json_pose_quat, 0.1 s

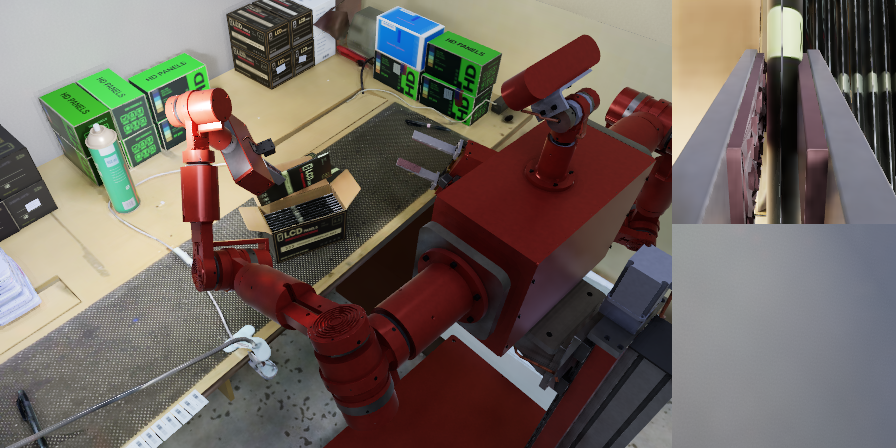R 354 -117 215, 80 52 30, -36 1 93, 94. L 491 140 200, -1 -58 -81, -94 28 -19, 8. Camera -249 627 977, 52 -45 -72, -66 -75 0
{"right": {"position": [0.354, -0.117, 0.215], "rotation": [0.454, 0.228, 0.546, 0.667], "gripper": 0.094}, "left": {"position": [0.491, 0.140, 0.200], "rotation": [0.178, 0.549, -0.779, 0.247], "gripper": 0.008}}

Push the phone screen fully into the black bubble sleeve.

{"left": {"position": [0.493, 0.136, 0.191], "rotation": [0.185, 0.552, -0.777, 0.237], "gripper": 0.000}}
